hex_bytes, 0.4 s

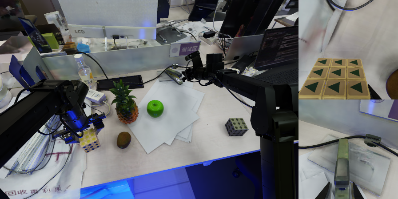R 187 508 624, -50 49 72, 83 1 56, 22. L -228 516 261, 0 100 0, 88 0 47, 56. Camera 603, 0 76 65, 100 0 0

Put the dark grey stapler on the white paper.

8008008008008008002E18008008008008008007BE
